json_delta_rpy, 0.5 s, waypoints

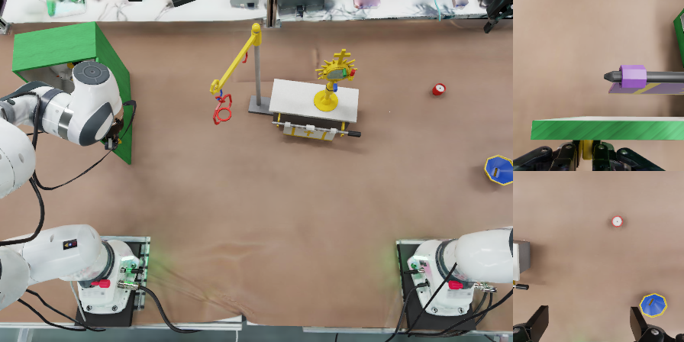R 537 -582 416, -10 5 -99, -6 -100 -4, 85. L 366 494 173, -1 32 -95, 99 10 2, 11. Camera -38 26 1051, 32 2 -95, 0 -100 -2

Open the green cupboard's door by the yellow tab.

{"left": {"position": {"x": 0.1, "y": -7.0, "z": 2.0}, "rotation": {"roll": -0.5, "pitch": 1.5, "yaw": 1.0}, "grip": 0.00}}
